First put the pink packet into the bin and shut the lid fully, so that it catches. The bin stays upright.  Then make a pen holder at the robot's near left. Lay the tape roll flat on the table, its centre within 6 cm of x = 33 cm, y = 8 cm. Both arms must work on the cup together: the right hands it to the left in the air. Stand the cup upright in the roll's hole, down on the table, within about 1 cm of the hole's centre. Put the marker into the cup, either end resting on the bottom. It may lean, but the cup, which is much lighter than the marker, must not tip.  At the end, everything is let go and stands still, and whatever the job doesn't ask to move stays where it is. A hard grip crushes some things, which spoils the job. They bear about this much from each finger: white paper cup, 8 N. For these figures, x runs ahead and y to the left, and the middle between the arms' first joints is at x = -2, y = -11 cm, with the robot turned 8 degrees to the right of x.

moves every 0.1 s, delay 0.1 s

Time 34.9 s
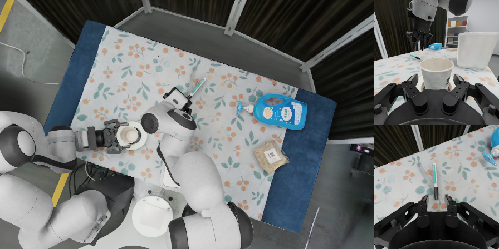C584 R497829306532587537576500435040e514702201 L441834271597518514514500401085e374704249

R502501503501496499500
hold
R498501500
hold
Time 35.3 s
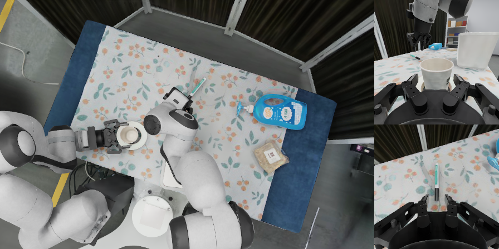C584 R498829307531587539578500437040e515703201 L441834271597518514514500401085e374704249

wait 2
R502505501 L495499499
R503508503 L489496498
R506517508 L475491497
R508523513 L465485496
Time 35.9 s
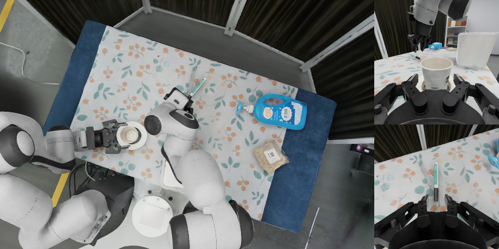C584 R499831308532587539578500437040e515704203 L438834271597518514514500401085e373703248

R508525513 L455482499
R506521511 L452482503
R504512508 L447482510
R503508506 L444481513
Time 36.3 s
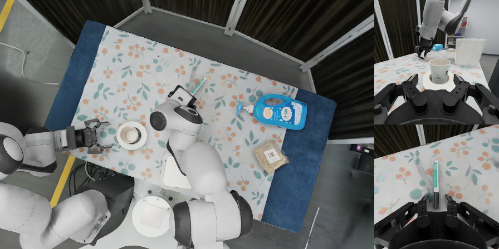C584 R502841312532587539578500437040e516711208 L417827272597518514515500401085e368698240

R501505504500500500460 L442480514
R500502502500500500460 L442480513
R499500501500500500463 L451484511
R500499500500500500473 L458486510
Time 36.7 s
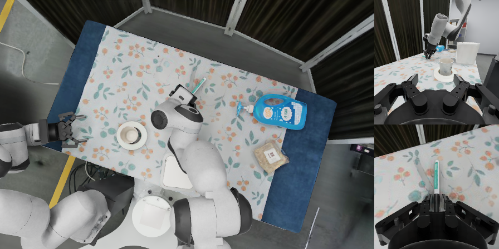C584 R503842313532587539578500437022e516713210 L397820277597518514515500401085e364697235

R500500500500500500483 L473492506
R500500500500500500485 L482495504
R500500500500500500485 L494498501
R499500500500500500485
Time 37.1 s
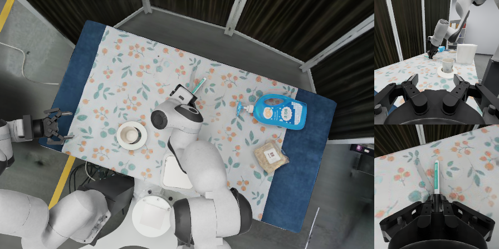C584 R503842313532587539578500437015e516713210 L386817280597518514514500401085e361698234

hold
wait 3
R500493500
R500487500
R498469498499500501490
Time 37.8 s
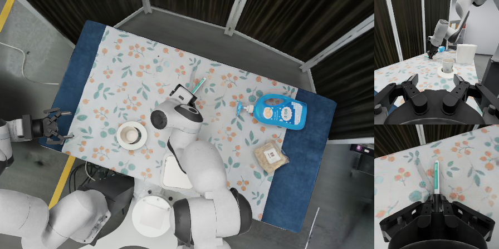C584 R503841313532587539578500437015e516712209 L386816280597517514514500401085e361698234

R495456494498500501490
R480451482493499505490
R466456471488499508490
R454468461484500512490
